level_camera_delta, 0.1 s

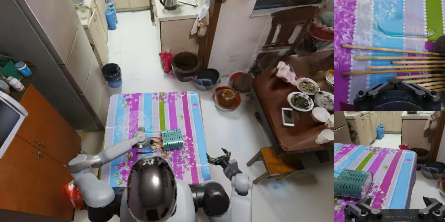R 278 1185 425, -26 56 79, 95 0 31, 102. L -144 1390 548, 12 96 27, 98 -15 9, 0. Camera 1403, -1 86 52, 100 1 0

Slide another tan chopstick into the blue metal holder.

L458489496500499501500
